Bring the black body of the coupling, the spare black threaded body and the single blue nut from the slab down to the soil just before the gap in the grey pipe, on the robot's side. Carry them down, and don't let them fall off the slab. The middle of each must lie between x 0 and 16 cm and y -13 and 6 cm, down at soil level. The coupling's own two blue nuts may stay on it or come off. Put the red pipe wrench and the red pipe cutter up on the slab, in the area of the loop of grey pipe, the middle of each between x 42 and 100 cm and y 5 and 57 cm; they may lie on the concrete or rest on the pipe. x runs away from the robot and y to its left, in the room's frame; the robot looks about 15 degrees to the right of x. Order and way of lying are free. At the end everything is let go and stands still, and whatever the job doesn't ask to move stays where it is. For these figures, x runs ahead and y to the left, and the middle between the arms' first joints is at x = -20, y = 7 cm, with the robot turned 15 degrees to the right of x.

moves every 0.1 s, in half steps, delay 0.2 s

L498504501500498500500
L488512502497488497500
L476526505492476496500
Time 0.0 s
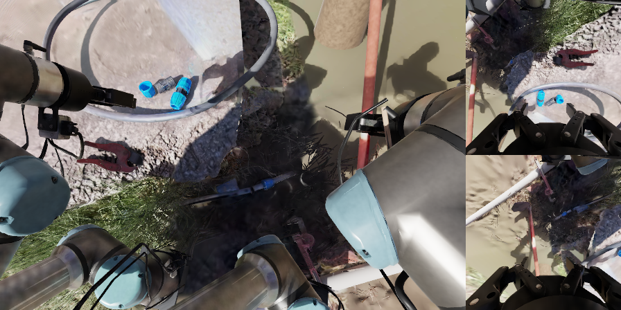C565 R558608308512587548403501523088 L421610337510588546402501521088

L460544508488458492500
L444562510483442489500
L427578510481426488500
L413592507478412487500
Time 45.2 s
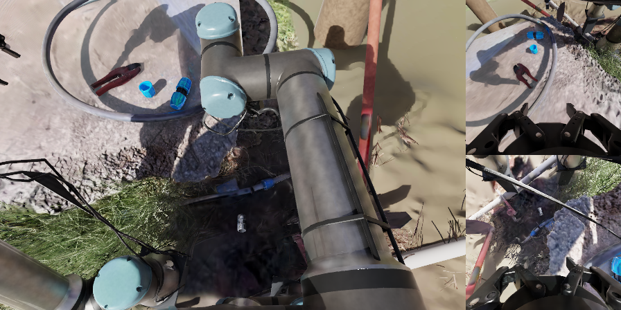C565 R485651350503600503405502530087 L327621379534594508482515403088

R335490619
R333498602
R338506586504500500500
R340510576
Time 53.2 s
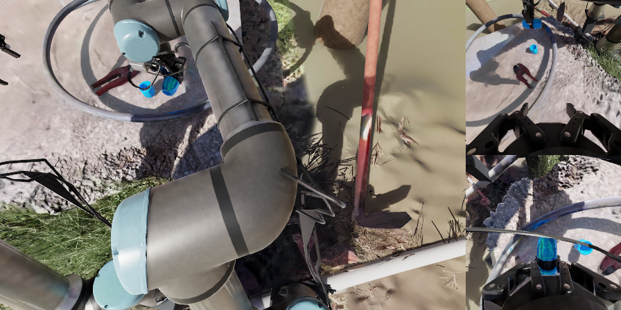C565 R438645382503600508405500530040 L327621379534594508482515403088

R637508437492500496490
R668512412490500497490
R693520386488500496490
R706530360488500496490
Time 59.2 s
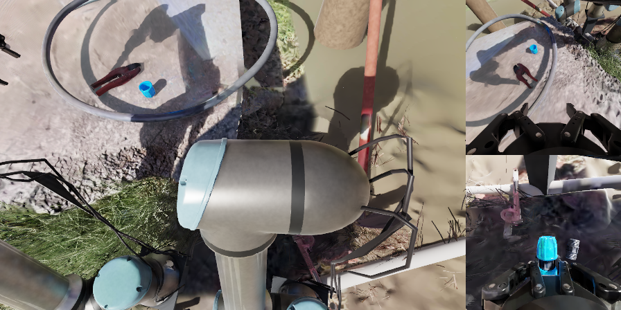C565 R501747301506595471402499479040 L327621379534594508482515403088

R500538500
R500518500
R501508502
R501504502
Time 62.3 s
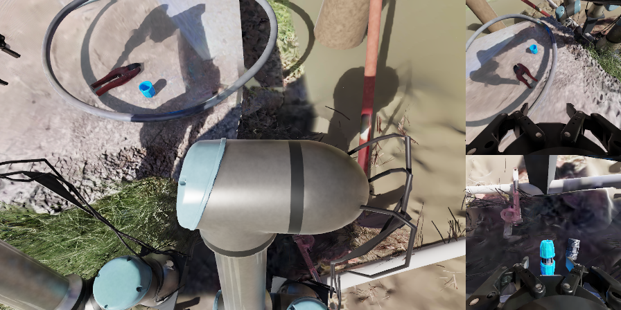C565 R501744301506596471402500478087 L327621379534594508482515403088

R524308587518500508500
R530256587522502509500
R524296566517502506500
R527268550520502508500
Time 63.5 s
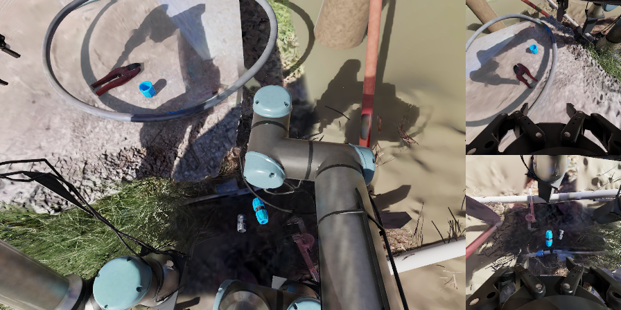C565 R508676314499600492402497479087 L327621379534594508482515403088

R499434475507500502500
R500466487
R500482494
R501490497
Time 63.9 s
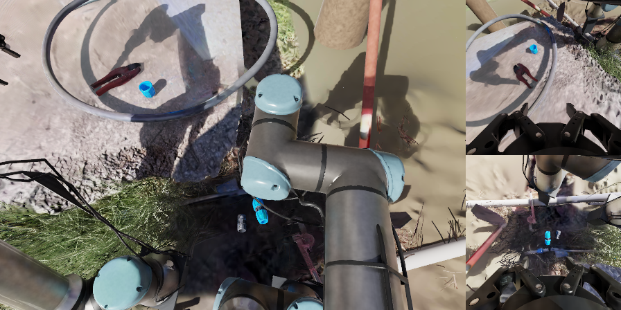C565 R508660309498600497402497478087 L327621379534594508482515403088

R502494499
hold
hold
hold
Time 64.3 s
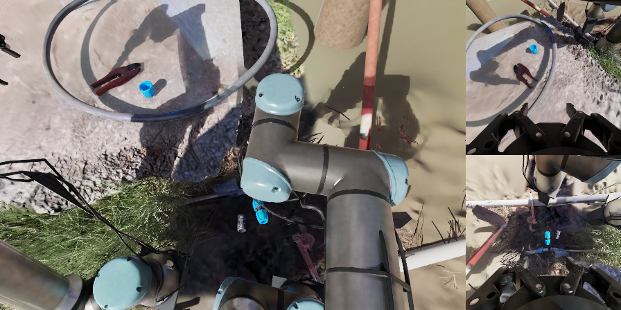C565 R508659308498600498402497478087 L327621379534594508482515403088

R497494510
R488482536502498499500
R471464577506496498500
R446446624509494497500
R415432674514490497500
R375424717516488496500
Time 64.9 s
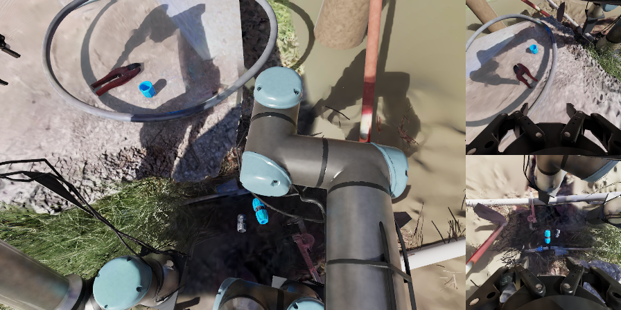C565 R507657312498600499403498478087 L327621379534594508482515403088

R391442679514490497500
R356446698516488498500
R314456712517488500500
R343468669515490501500
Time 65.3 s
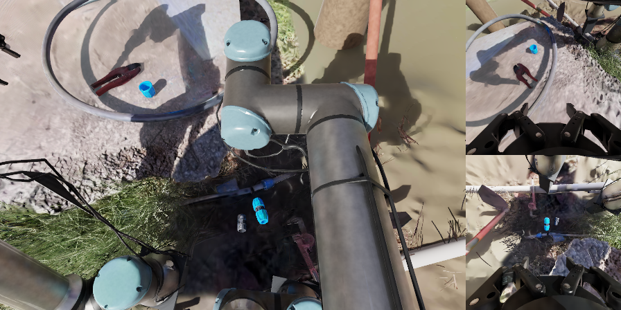C565 R496648334499600504404500474087 L327621379534594508482515403088

R296476682516488503500
R342488631512492504500
R294494642515490505500
R253506645515488507500
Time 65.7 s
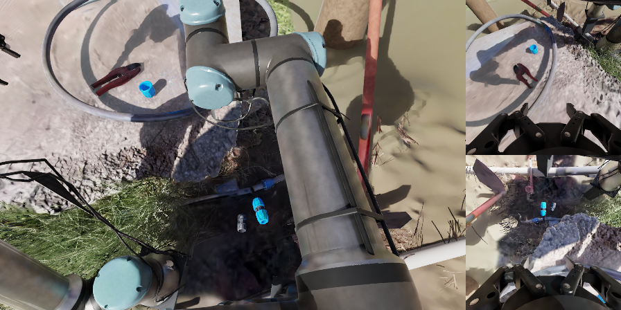C565 R476643357499599511405502469087 L327621379534594508482515403088

R290508614513490506500
R259520608514490508500
R248530591514490508500
R298526566511492507500
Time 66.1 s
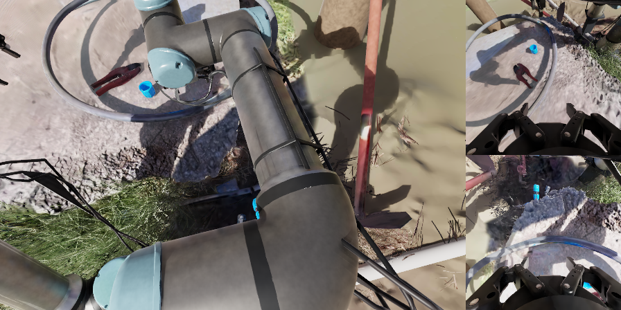C565 R451643373496599517406502465087 L327621379534594508482515403088

R296532554511492507500
R318532537508492505500
R350528528506494504500
R393522516505496502500
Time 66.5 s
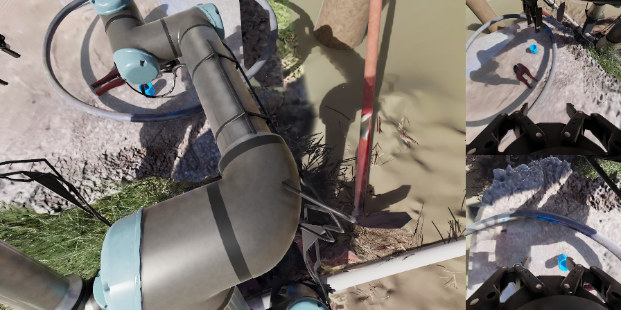C565 R425646382492597521407501462087 L327621379534594508482515403088

R435516509
R463510505
R481508501
R489506500
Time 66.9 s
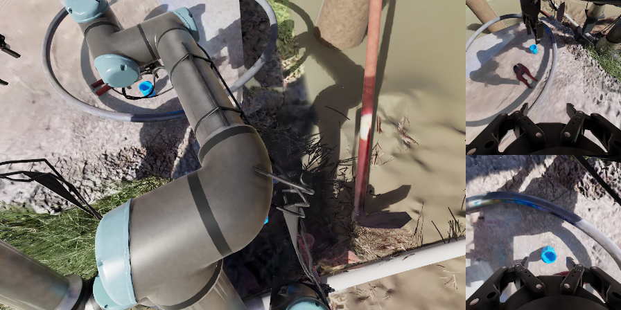C565 R411648385490597523408500460087 L327621379534594508482515403088

R494504500
R496504500
R497504499
R497504499
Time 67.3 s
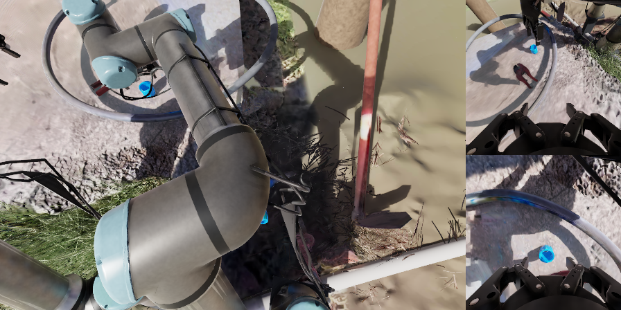C565 R409648385490597524408500460087 L327621379534594508482515403088

R497504499
R497504499
R497504499
R497504499
R497504499
R498504501
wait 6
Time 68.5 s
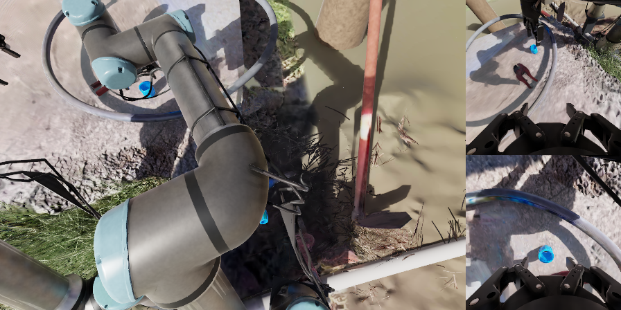C565 R409649385490597524408500460087 L327621379534594508482515403088

R501508502
R500518504
R498526505
R500532504
R500534504
R500532504
R500528504
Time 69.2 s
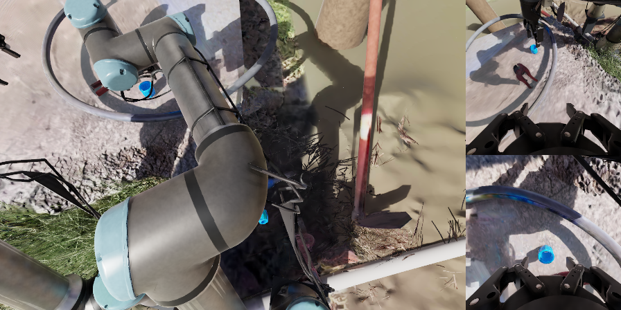C565 R409651386490597524408500460087 L327621379534594508482515403088

R500526504
R500524504
R500524504
R501522504
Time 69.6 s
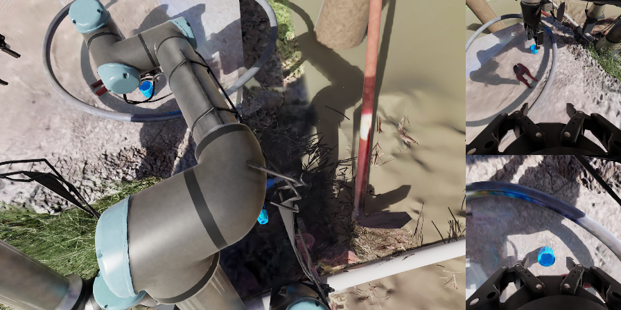C565 R408654387490597524408500460087 L327621379534594508482515403088

R501520504
R501518502
R501518502
R501516502
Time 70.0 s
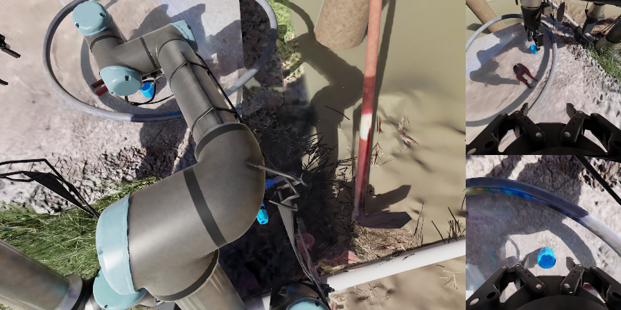C565 R408656387490597524408500460087 L327621379534594508482515403088

R501516502
R501514502
R503512501
R503512501
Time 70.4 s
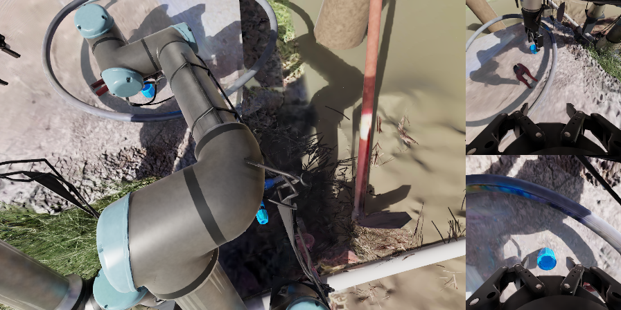C565 R408658387490597524408500460087 L327621379534594508482515403088

R503512501
R503512501
R501512502
R501512502
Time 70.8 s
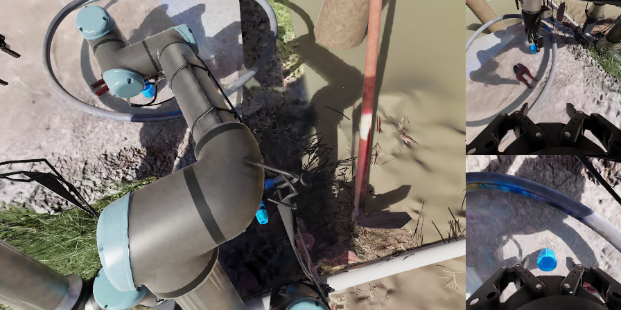C565 R408659388490597524408500460087 L327621379534594508482515403088

R501512502
R501512502
R502512499
R502510499
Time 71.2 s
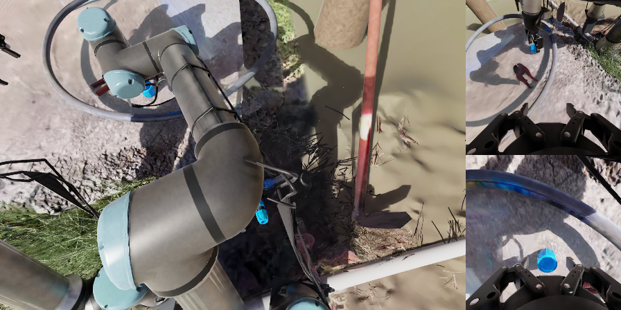C565 R408660388490597524408500460087 L327621379534594508482515403088

R502508499
R502506499
R502504499
R502504499
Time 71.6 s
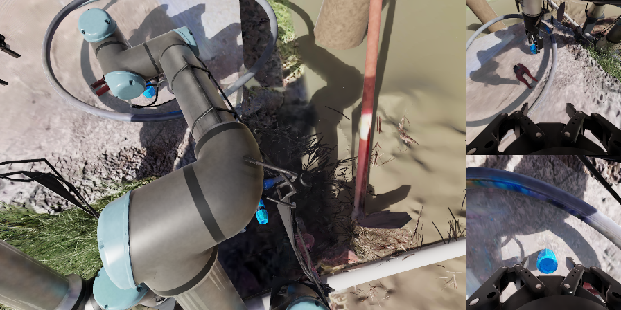C565 R408661388490597524408500460087 L327621379534594508482515403088

R502504499
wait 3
R500500500500500500460
R500498500500500500460
R500498500500500500460
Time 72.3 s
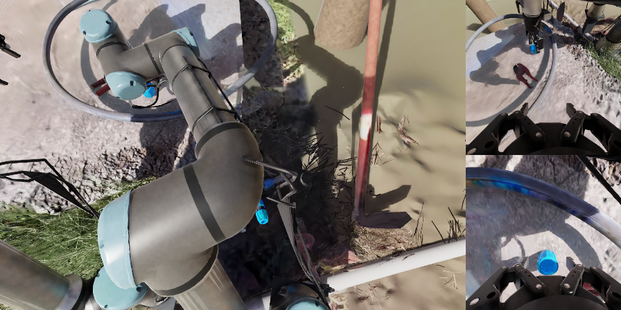C565 R408662388490597524408500460087 L327621379534594508482515403088

hold
R500498500500500500460
R500498500500500500460
R500498500500500500460
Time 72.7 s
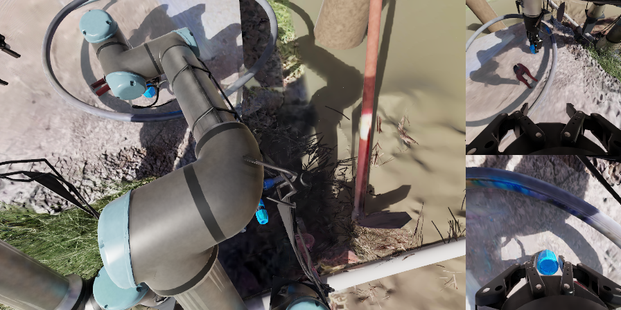C565 R408662388490597524408500460052 L327621379534594508482515403088

R500498500500500500460
R500498500500500500460
R500498500500500500460
R499462503500500500460
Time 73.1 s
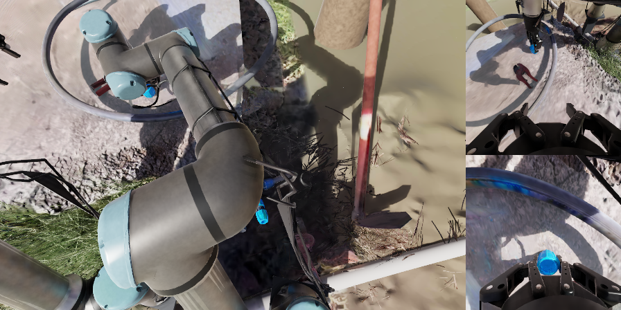C565 R408662388490597524408500460046 L327621379534594508482515403088

R497396503
R498362501
R500376500
R501408497
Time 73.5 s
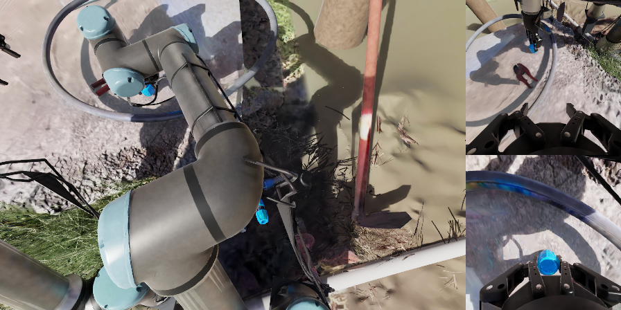C565 R408658388490597523408500460046 L327621379534594508482515403088

R501444497
R499470498
R499484498
R500490500
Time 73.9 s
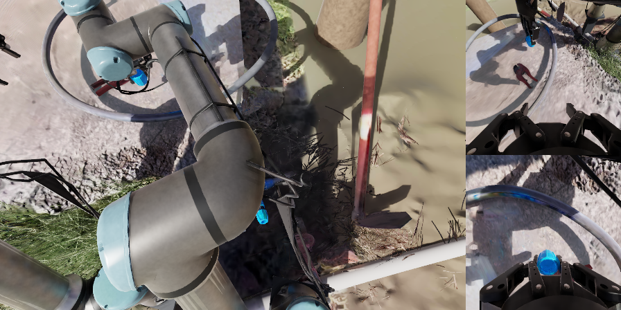C565 R408645388490597523408500460046 L327621379534594508482515403088

R500494500
R500494500
R500496500
R500496500
R500496500
R500496500
R500496500
R500496500
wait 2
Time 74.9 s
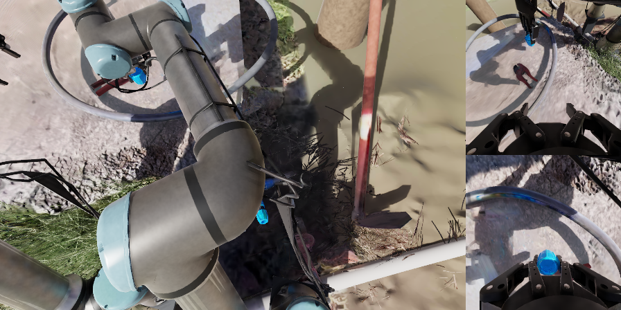C565 R408644388490597523408500460046 L327621379534594508482515403088

hold
hold
hold
hold
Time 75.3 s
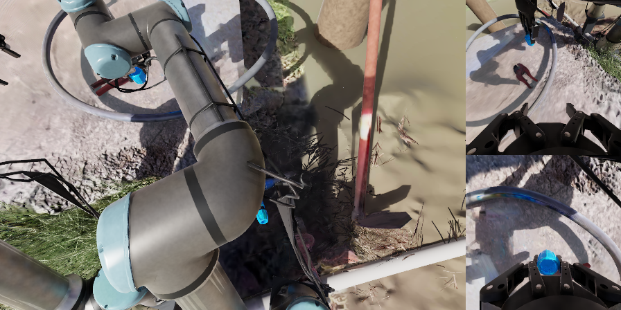C565 R408644388490597524408500460046 L327621379534594508482515403088

R506502498
R525500497
R552496496500504500490
R587492493500506500490
R623490487500508500490
R657492476498510501490
R688494460498512501490
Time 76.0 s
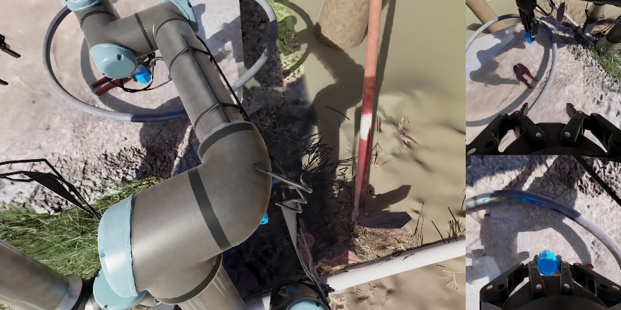C565 R414643388490597524408500461046 L327621379534594508482515403088

R711500443498514501490
R729508422500516500490
R740518401500518500490
R686518414500514500490
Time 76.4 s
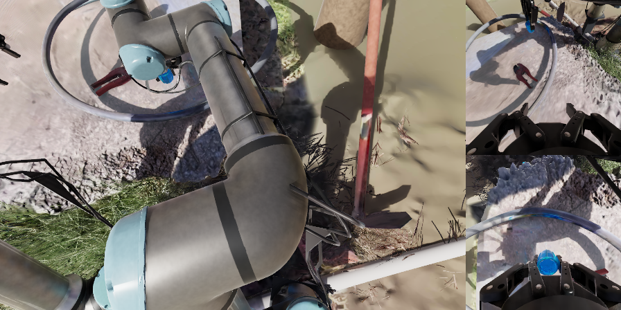C565 R435642384491597524406500466046 L327621379534594508482515403088

R686528397500516500490
R685540378500516500490
R695554353500518500490
R653548377500514500490
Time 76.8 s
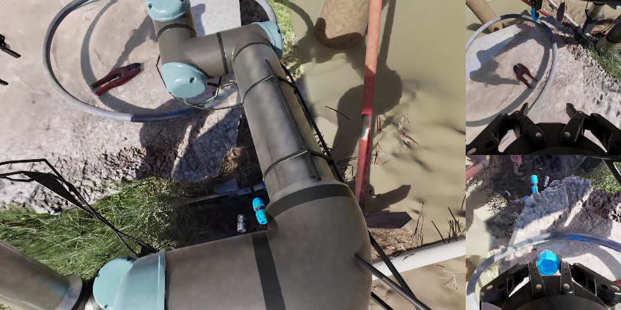C565 R460644373493597524404500472046 L327621379534594508482515403088

R649560360500514500490
R642572347500516500490
R641588327500516500490
R636602313500518500490
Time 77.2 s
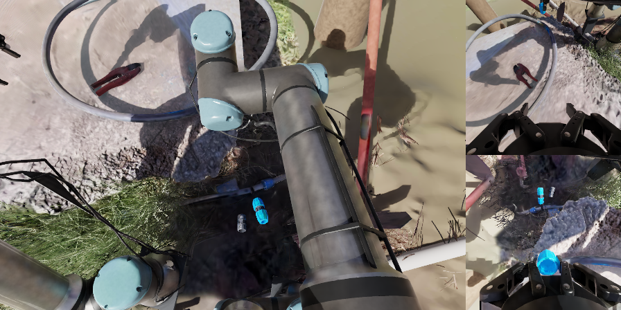C565 R481650357495597525402500478046 L327621379534594508482515403088

R619612309500518500490
R600616314500516500490
R581614327500516500490
R562608345500514500490
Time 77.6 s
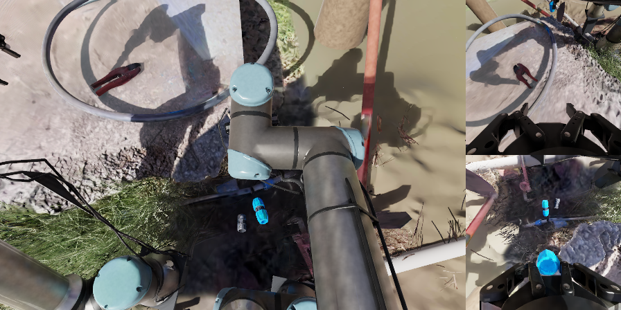C565 R498661336496597526401500485046 L327621379534594508482515403088

R547596368500512500490
R533580394500510500490
R521560424500506500490
R512540451
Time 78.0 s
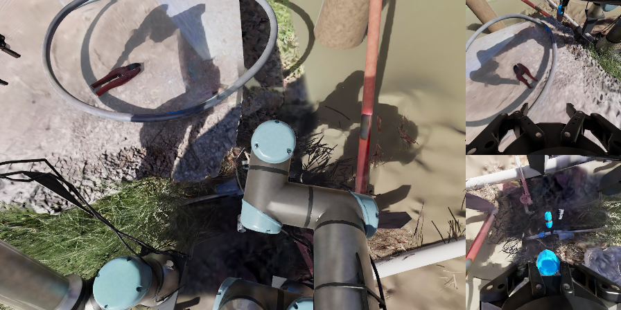C565 R506673317498597526400500491046 L327621379534594508482515403088

R507524472
R503514486
R502508493
R501504497
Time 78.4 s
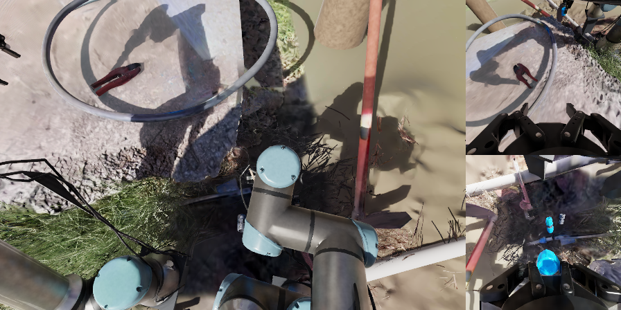C565 R508679309499597526400500493046 L327621379534594508482515403088

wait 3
R498504501
R496514508
R491530516
R486550525
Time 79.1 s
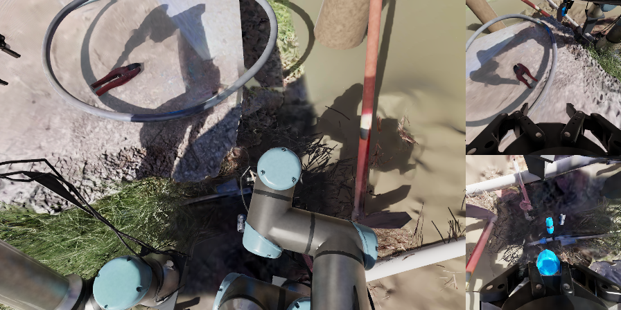C565 R509680309499597526400500494046 L327621379534594508482515403088

R478570534
R471592538
R463610539
R455626534
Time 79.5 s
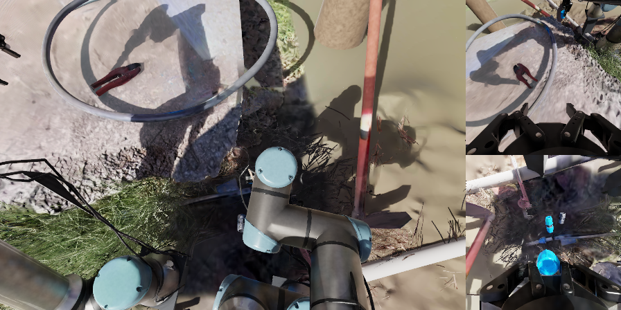C565 R507685312498597526400500494046 L327621379534594508482515403088

R448640526
R440650516
R434656501
R431660487
